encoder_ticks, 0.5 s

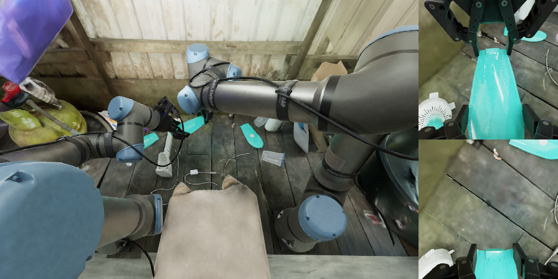R joints -37 -104 -100 -68 89 107, 444 15 163, 0 -6 -100, -82 -58 4, 52. L joints -83 -75 -148 -25 57 54, 382 102 157, 37 -53 -76, -81 -58 0, 75. Camera -118 0 765, 59 -2 -81, -1 -100 1
1622,870,915,1270,3061,3270,52,1099,1196,362,1765,2697,2662,75

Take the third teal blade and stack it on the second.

1622,870,915,1270,3062,3270,72,1099,1196,362,1765,2697,2662,61
